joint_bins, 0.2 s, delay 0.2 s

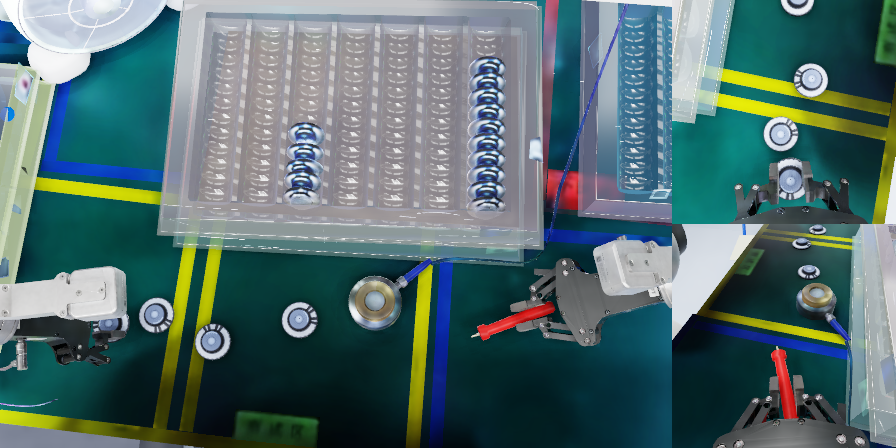R joints 33 57 -69 -83 33 -22 67, 268 -121 52, -29 83 -48, 95 33 -1, 14. L joints 56 64 -28 -115 -7 11 -60, 211 322 52, 11 -43 -90, -97 -25 0, 22. Camera 149 14 890, 23 9 -97, 12 -99 -6

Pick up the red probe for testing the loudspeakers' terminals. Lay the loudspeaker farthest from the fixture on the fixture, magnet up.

163 123 111 104 104 172 136 0 43 133 216 111 121 172 148 0
